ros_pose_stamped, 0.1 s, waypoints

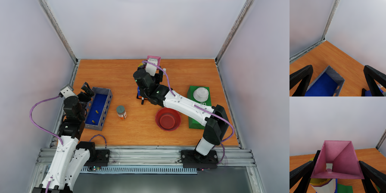R 382 -35 339, 97 -14 -20, -15 -99 0, 76. L 281 340 286, 95 26 -20, 32 -83 46, 92. Camera -160 -12 966, 51 2 -86, 1 -100 -1
right_pose: {position: {x: 0.3819, y: -0.0346, z: 0.3393}, orientation: {x: 0.773, y: -0.059, z: 0.630, w: 0.046}}
right_gripper: {position: 0.0764}
left_pose: {position: {x: 0.2814, y: 0.3404, z: 0.2863}, orientation: {x: 0.720, y: 0.284, z: 0.630, w: 0.068}}
left_gripper: {position: 0.0924}

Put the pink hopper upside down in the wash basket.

right_pose: {position: {x: 0.3809, y: -0.0353, z: 0.3418}, orientation: {x: 0.775, y: -0.065, z: 0.626, w: 0.049}}
right_gripper: {position: 0.0650}
left_pose: {position: {x: 0.2814, y: 0.3404, z: 0.2865}, orientation: {x: 0.719, y: 0.283, z: 0.630, w: 0.068}}
